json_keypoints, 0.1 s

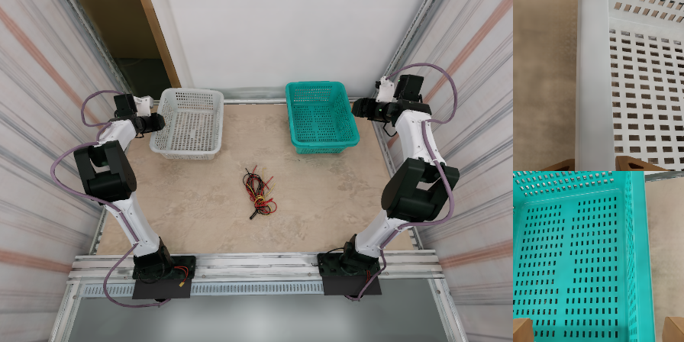R 486 -389 226, 73 18 -66, 2 -97 -25, 54. L 544 390 112, 70 -15 -70, 1 -98 22, 12. Camera -114 -1 851, 49 0 -87, -2 -100 -1
{"right": {"points": [398.4, -411.0, 305.5, 485.2, -353.0, 235.6, 486.4, -424.6, 216.9]}, "left": {"points": [459.9, 407.7, 196.3, 543.7, 373.8, 115.8, 543.5, 405.5, 108.7]}}

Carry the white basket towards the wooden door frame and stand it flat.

{"right": {"points": [398.6, -411.1, 305.7, 485.2, -352.7, 235.8, 486.5, -425.1, 216.9]}, "left": {"points": [469.8, 410.1, 165.5, 555.3, 379.2, 86.6, 555.5, 398.6, 81.7]}}
